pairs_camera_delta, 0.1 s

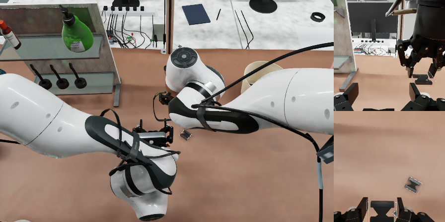R 36 -26 875, -3 31 95, 100 -3 4, 52. L -52 34 804, -3 -71 70, 100 -4 0, 87. Camera 887, 1 -53 -85

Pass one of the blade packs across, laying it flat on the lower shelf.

R: position x=-3 y=+7 z=-24 rotation rx=+0.0 ry=+3.1 rz=+3.8 grip=-40 | L: position x=+39 y=+14 z=-21 rotation rx=+1.5 ry=+0.9 rz=+4.2 grip=-1
